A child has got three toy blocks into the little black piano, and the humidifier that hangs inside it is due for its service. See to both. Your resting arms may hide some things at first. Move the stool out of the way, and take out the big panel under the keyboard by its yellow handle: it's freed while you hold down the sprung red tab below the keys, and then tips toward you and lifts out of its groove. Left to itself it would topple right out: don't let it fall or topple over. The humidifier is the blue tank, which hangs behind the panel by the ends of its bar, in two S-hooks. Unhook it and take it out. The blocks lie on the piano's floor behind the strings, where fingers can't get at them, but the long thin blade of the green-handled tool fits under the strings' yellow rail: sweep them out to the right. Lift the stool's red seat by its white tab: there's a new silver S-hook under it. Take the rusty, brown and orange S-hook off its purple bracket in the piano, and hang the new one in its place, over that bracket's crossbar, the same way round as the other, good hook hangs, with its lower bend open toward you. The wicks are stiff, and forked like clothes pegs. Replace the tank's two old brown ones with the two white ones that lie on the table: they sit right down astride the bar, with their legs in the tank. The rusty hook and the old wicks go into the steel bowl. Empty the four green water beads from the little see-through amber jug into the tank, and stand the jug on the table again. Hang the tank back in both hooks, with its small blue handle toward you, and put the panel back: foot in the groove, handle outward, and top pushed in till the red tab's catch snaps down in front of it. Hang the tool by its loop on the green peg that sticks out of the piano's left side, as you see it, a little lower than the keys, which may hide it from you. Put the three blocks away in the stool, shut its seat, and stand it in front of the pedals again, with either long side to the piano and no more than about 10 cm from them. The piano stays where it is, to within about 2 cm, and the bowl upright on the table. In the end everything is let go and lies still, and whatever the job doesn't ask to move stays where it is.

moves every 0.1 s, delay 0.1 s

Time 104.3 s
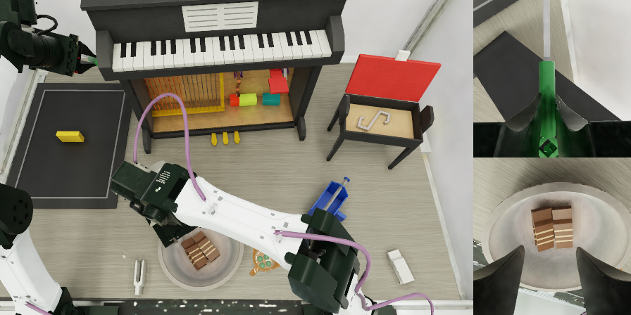C565 R474685290492598516582497558044 L421645376506579561524439576016

R523479544523508509500 L500501498
R523486552526510510500 L500501498
R519486557529510511500 L500501497
R515485559530509512500 L502501498500500498490
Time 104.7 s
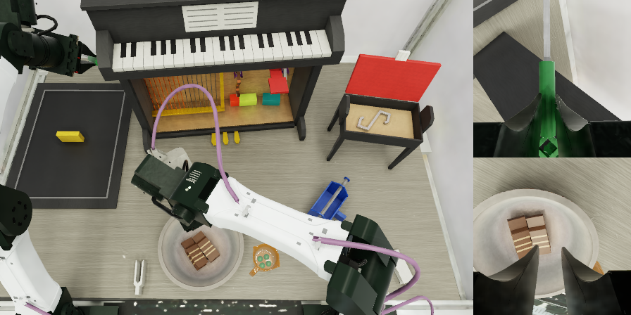C565 R481681298488594533586493551027 L421645377506578562524439575016

R514482559532508513500 L503502498501500494490
R513479561532509514500 L505503499503501490490
R514478561533509514500 L507503499503501486490
R513475562533509514500 L509503500504502483490
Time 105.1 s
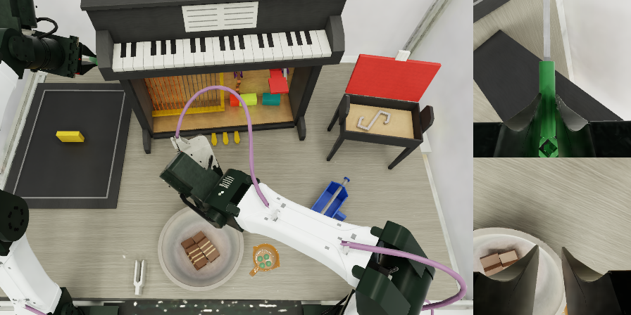C565 R488682311484582555590489542027 L421645376509576564521436574016

R514475561534509514500 L509503501504502482490
R514472561534509514500 L509503501503502482490
R515471561534510514500 L510502501502502482490
R515468561534510514500 L510504499497501482490
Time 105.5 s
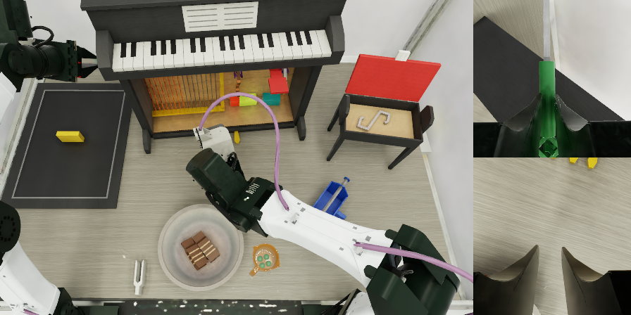C565 R494682325483566574594488532027 L423647377519571568510430571016

R516466560535510514500 L510505497493500482490
R516465559535510514500 L510505495490499482490
R517466558535510514500 L509507495487498480490
R514472559532509512500 L508508496486497479490
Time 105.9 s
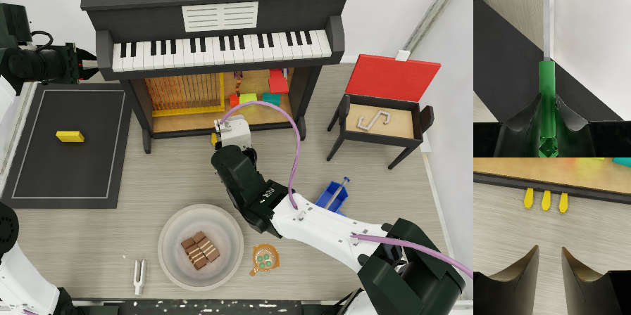C565 R499679339484543589597491522027 L425648376526571565501432574016

R513479557528508510500 L508507495486497480490
R511480551523506509500 L507505496488498483490
R507480544518504507500 L506504497489498485490
R502478538515502506500 L505503498491499487490
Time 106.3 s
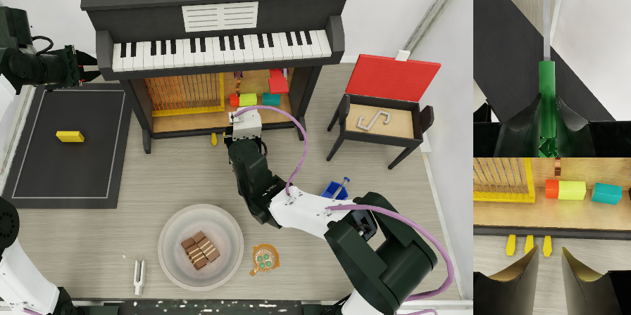C565 R504679354489524597599494512027 L426650374534573559489441580016

R496477534512500505500 L505503498492500489490
R495478530511500505500 L504502499493500490490
R496481525509500504500 L504502499494500491490
R498484522507500503500 L503502500494501492490
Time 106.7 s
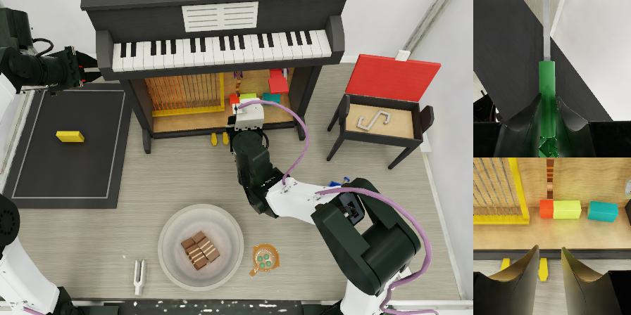C565 R504678361491517598599496510027 L427651374538574556484445582016

R498486520506499502500 L503502500495501493490
R499485516506499502500 L503504500495501493490
R499486513506499502500 L502507500496501494490
R499487510505500502500 L502510501496501494490
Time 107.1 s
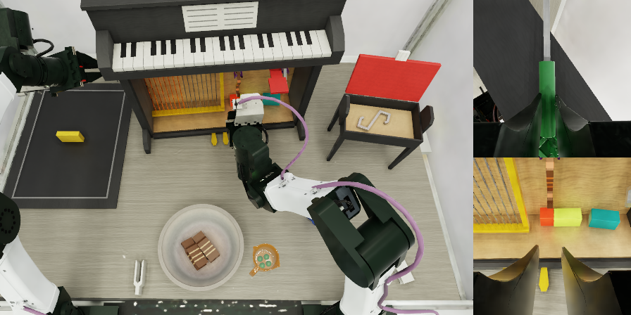C565 R504678364491516598599497510027 L427651373539574555482447583016

R499487510505500502500 L502511501496501494490
R500487510505500502500 L502511501496501494490
R499487510505500502500 L501511501496501495490
R500488509505500501500 L501510501496501495490
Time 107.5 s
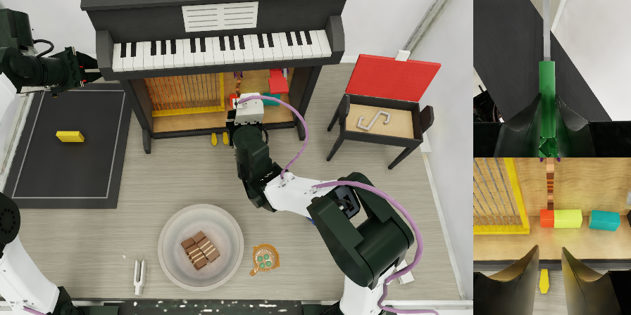C565 R504677365491515598599497510027 L427651373540573555482448583016

R500491506504500501500 L500510501496501496490
R500495503 L500510501497501496490
L499509501497500498490
L499508500
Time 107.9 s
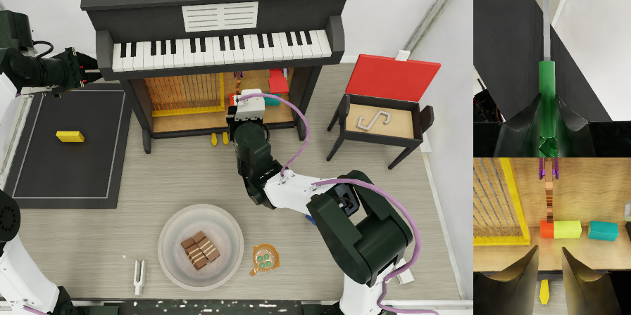C565 R504674367491510599600498510027 L428652373545572554480449584016

L498508500
L497507500498499502490
L497507500498499502490
L497507500498499502490
L497507500498499502490
L497507500498499502490
L497507500498499502490
L497507500498499502490
L497506500498499502490
L497506500498499502490
R499507506 L497503499498499502490
R498513512502500500500 L497499499498499502490
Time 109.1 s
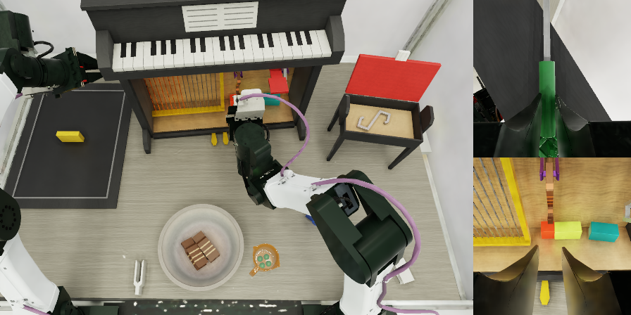C565 R504674367490510599599498510027 L428652374546571553480450584016

R497523523504500500500 L497499499498499502540
R497528529506499501500 L497499499498499502540
R497518524506499501500 L498497498499499502540
R496505525507499502500 L502482499504501500528
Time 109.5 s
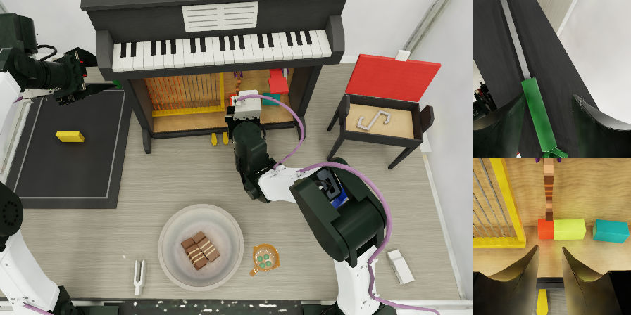C565 R503684374491511599600496509027 L427658374542576549479456587054

R494493527507499503500 L504471500508502499524
R491487531507498503500 L505468501509502498516
R494493530505499502500 L506468501509502498500
R497498517 L505468501509502498500
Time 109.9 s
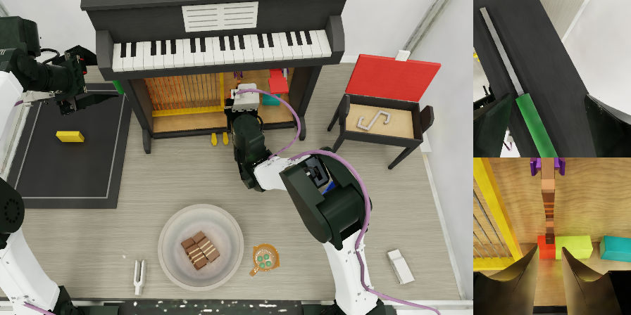C565 R502685383491505599600498509027 L426660373541578547479458588079

R498501507 L505470501509502498500
R497502500 L504476495508502498500
R497501499 L502487490505501498500
R498501499 L500501487
